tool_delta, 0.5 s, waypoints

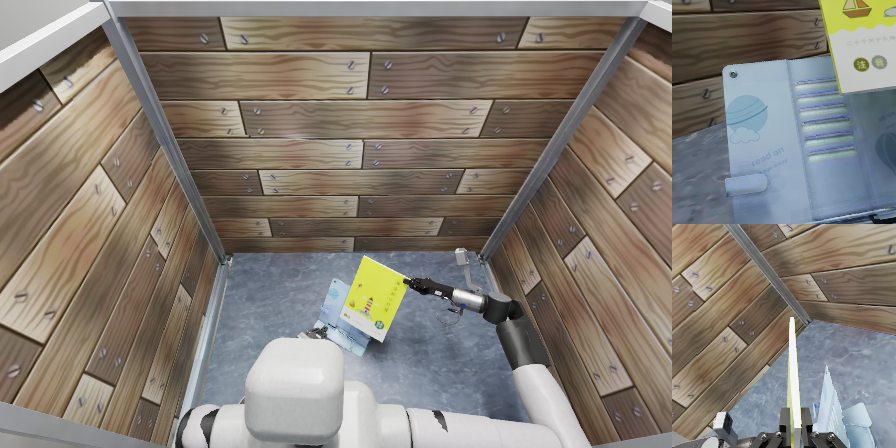R 224 837 495, -89 17 42, 43 60 67, 7. L -41 1144 466, 57 22 79, 80 7 -60, 4. Camera 1173, 0 75 66, 100 0 0

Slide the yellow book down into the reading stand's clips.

R506513525501498498493 L500500500500500500496
